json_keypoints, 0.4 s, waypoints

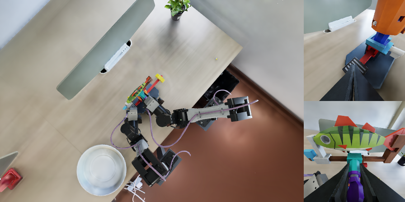R 346 -9 248, 97 -6 -22, -2 -99 15, 22. L 372 80 58, 64 -62 -45, -71 -71 -3, 0. Camera 240 50 1176, 7 -7 -100, -75 -66 0
{"right": {"points": [229.5, -2.7, 274.3, 346.8, 11.2, 244.9, 345.9, -30.0, 251.3]}, "left": {"points": [294.7, 153.8, 112.9, 364.5, 72.5, 58.0, 378.6, 86.6, 58.7]}}

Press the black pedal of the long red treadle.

{"right": {"points": [248.9, -8.7, 298.7, 358.6, 3.7, 249.3, 359.5, -27.4, 253.4]}, "left": {"points": [285.7, 155.3, 97.0, 350.2, 75.9, 33.5, 364.2, 90.1, 33.0]}}
